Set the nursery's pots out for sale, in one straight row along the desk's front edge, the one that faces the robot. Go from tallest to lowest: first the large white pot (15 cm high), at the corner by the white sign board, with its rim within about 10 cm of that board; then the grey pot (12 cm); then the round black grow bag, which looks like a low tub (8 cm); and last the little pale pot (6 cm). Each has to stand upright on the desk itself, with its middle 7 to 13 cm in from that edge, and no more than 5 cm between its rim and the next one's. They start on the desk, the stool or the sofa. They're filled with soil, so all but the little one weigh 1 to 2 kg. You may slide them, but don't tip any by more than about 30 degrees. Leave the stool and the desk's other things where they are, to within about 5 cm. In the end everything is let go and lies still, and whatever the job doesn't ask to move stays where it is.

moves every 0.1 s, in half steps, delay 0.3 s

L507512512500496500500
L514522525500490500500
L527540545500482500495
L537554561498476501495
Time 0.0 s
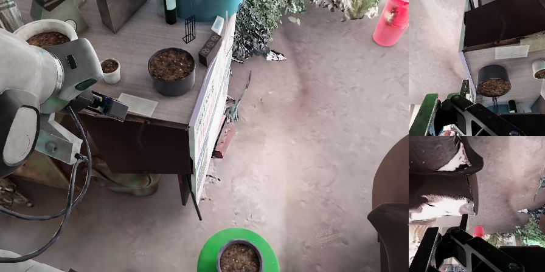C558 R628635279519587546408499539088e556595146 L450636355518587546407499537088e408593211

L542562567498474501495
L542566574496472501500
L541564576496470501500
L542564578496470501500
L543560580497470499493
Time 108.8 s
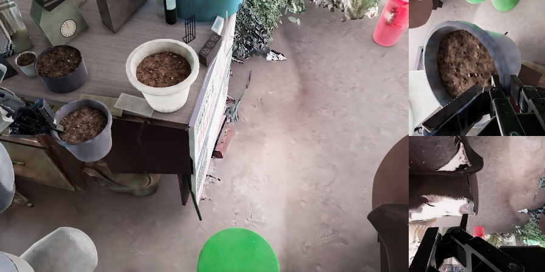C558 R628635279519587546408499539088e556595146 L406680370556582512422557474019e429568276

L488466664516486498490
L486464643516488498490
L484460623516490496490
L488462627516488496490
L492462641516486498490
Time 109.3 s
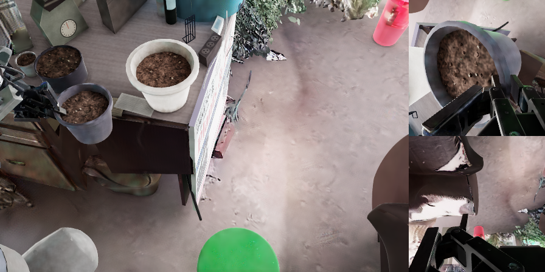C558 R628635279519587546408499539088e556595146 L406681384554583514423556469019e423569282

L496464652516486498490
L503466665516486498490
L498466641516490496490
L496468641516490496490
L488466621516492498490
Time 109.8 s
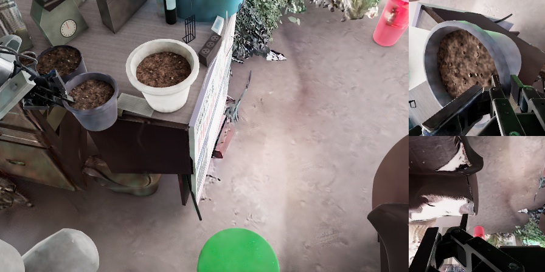C558 R628635279519587546408499539088e556595146 L409681395553583517425556465019e418570288

L485466624516492498490
L488466626517492500490
L488464621514492499490
L489468618514492499490
L487470613514492499490
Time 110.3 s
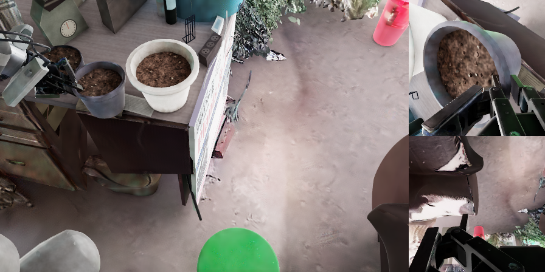C558 R628635279519587546408499539088e556595146 L411683406554582518426557464019e414573294

L485472607517494500490
L484470599517494500490
L483472593514494499490
L484476588514494499490
L482480585514494499490e491520536
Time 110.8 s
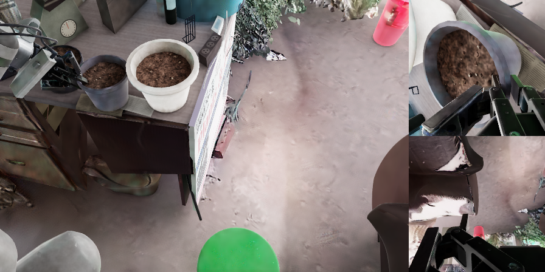C558 R628635279519587546408499539088e556595146 L413684412554582519426557464019e412575299

L482484580515494500490e493520535
L482488578515494500490
L483488576514492499490
L481490572514492499490
L481490572514492499490
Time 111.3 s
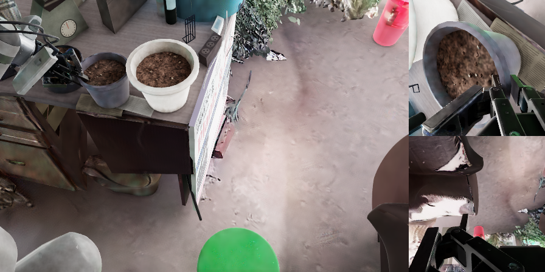C558 R628635279519587546408499539088e556595146 L413684414553582519426556464018e411576300

L481490572514492499490
L481490572514492499490
L481490572514492499490
L482490569514492497490
L486488557512494497490
L490488540510498498490
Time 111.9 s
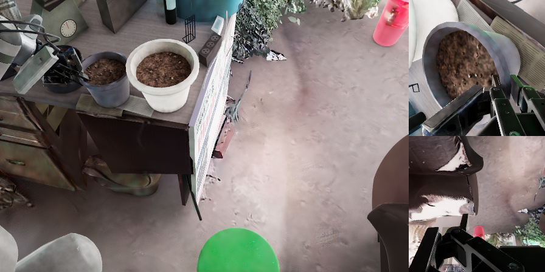C558 R628635279519587546408499539088e556595146 L412684416553582520426556464018e411577301

L494486522506500500490
L496484510
L497484508
L498484505
L497484503
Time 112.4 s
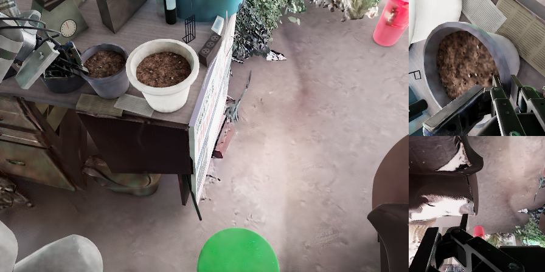C558 R628635279519587546408499539088e556595146 L411684423553581524428558463017e410579305

L497484503
L497484503
L499486503
L498486501
L500490500
L501492497
L501494497
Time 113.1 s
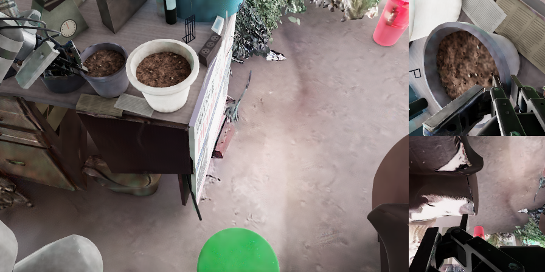C558 R628635279519587546408499539088e556595146 L410684424553581525427558464017e410579305

L503496497
L503496497501500497514
L503496497
L503496497
L503504490498502501493
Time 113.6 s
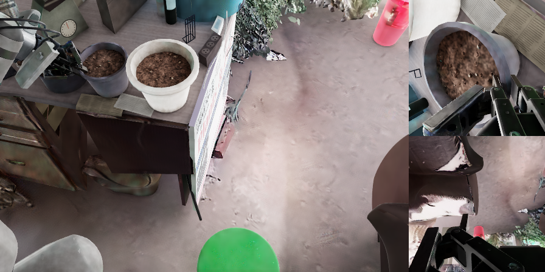C558 R628635279519587546408499539088e556595146 L410684424553581525427558465017e410579305

L504516479496504500487
L505522474494504500488
L506520476494504500500
L506516483
L502510488
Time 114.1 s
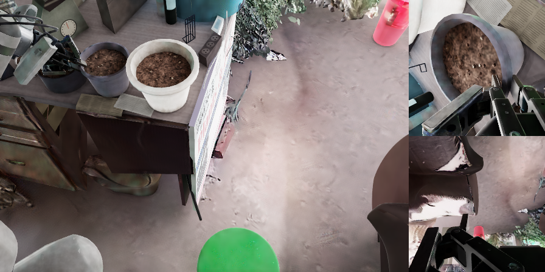C558 R628635279519587546408499539088e556595146 L410682426554580528428560465018e409579305

L495506493
L494504496
L494502496
L495502498
L495500498501498502517
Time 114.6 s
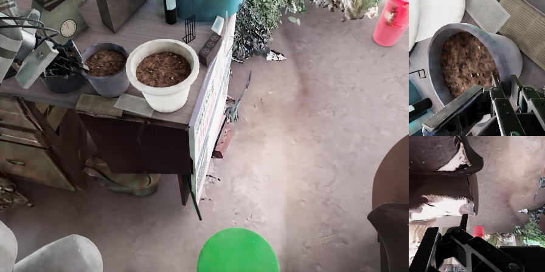C558 R628635279519587546408499539088e556595146 L411684424555580525428560465018e409579305

L493500499501498502517
L493500499501498502517
L496500500
hold
hold
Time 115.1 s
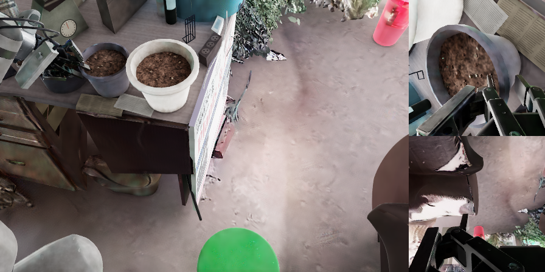C558 R628635279519587546408499539088e556595146 L411684423554580525427559465035e409579305

hold
L503496501
L502496499
L502496499
hold
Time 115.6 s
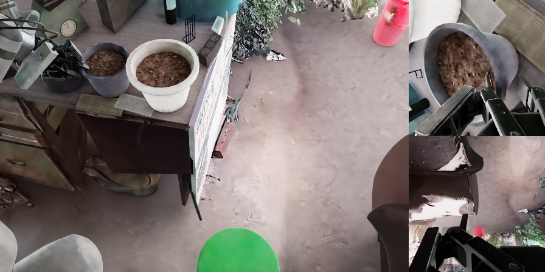C558 R628635279519587546408499539088e556595146 L410684423553581525427559465035e409579305

L497490497500500500506
L491484495500500500506
L476462488500500500505
L464446480
L455428462
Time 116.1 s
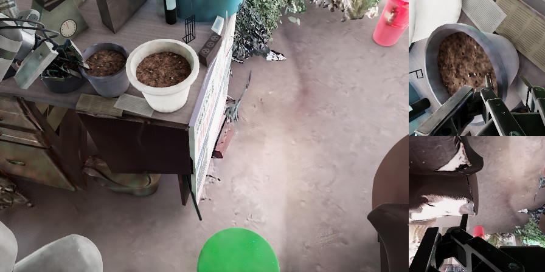C558 R628635279519587546408499539088e556595146 L410683423553581526427559466041e410578303

L450418449
L453412424497502499516
L457410403497502499516
L463412381497502499529
L468414366498502501516
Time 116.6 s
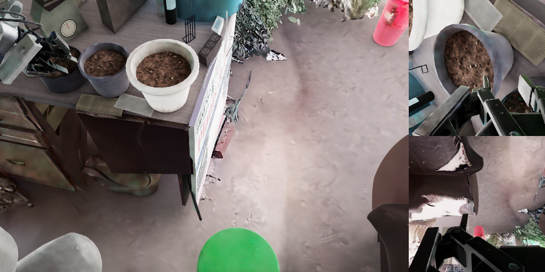C558 R628635279519587546408499539088e556595146 L403671418553580527427559465041e413575296

L473414362500502500526
L476414363500502500514
L481428387502502499518
L486444411502504499506
L494468447502504499505
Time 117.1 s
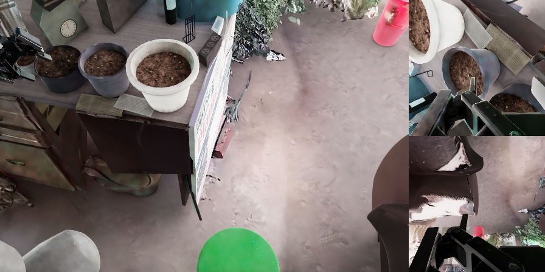C558 R628635279519587546408499539088e556595146 L396655396553581526428559464082e421569282

L498486473
L500496489
L499498496
L497496497
L496496500
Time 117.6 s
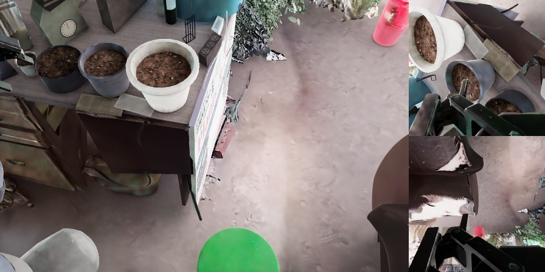C558 R628635279519587546408499539088e556595146 L394649386552581527428559464088e428567273

L496496501
L497496503
L498496505
L499496507
L499498507
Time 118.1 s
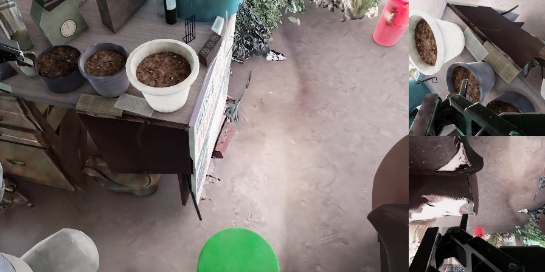C558 R628635279519587546408499539088e556595146 L394649385553580526428559465088e428567273

L500500506
L500502504
L500504504
L497504503
L497502503
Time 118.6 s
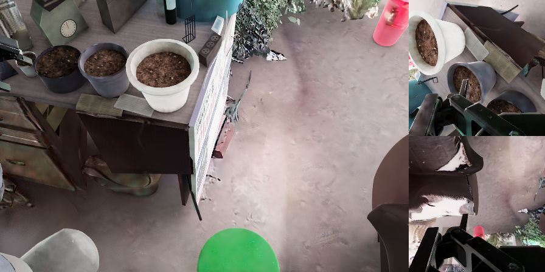C558 R628635279519587546408499539088e556595146 L394648385553581526427559466088e428567273

hold
hold
hold
hold
hold
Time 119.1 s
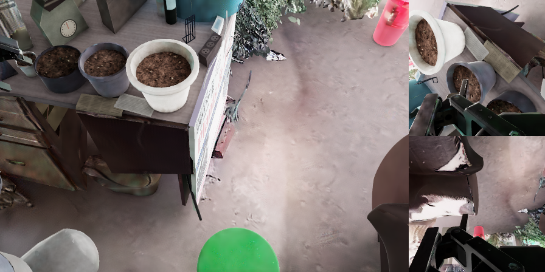C558 R628635279519587546408499539088e556595146 L394648385554580526427560466088e427567274

hold
hold
hold
hold
hold
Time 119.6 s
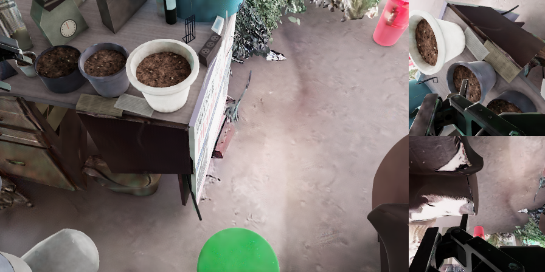C558 R628635279519587546408499539088e556595146 L394648386554580526427560466088e427567274

hold
hold
hold
hold
hold
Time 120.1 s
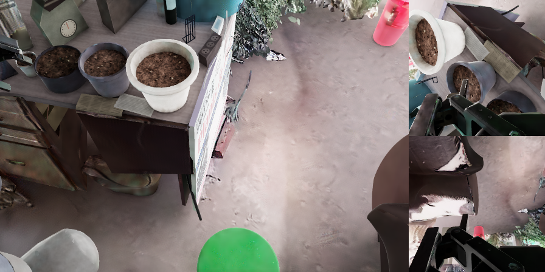C558 R628635279519587546408499539088e556595146 L394648386554580526427560465088e427567274

done
